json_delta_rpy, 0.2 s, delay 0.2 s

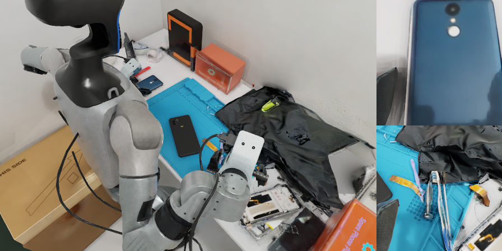R 163 -271 180, 73 36 -58, 41 -91 -4, 82. L 217 237 10, 75 -1 -66, -2 -100 -1, 82. Camera -104 -393 661, 40 45 -80, 75 -66 0

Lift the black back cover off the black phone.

{"left": {"position": {"x": -0.7, "y": 0.5, "z": 15.3}, "rotation": {"roll": 0.0, "pitch": 0.2, "yaw": -0.1}}}
